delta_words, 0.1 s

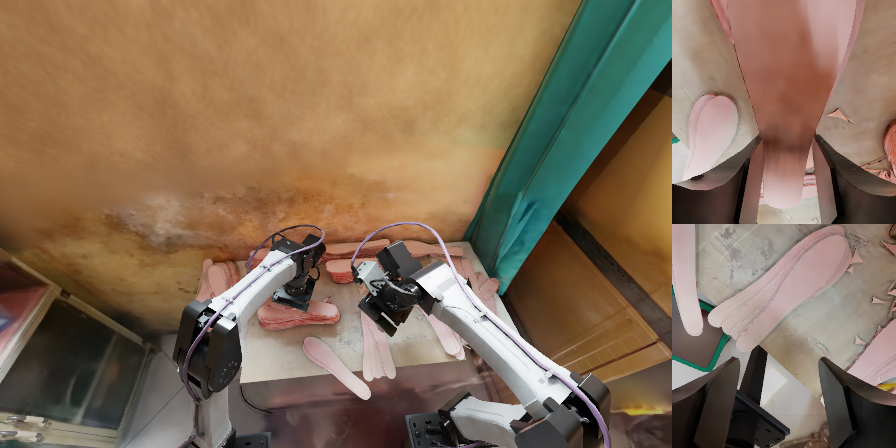R 109 666 291, -33 91 24, 60 1 80, 65. L -117 740 367, -21 97 7, 22 -3 98, 38. Camera 834, -2 74 68, 100 3 0

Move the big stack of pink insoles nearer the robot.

R right 0 tipaway 0 open 1 L left 5 down 12 near 5 tipnear 2 tipleft 2 close 38
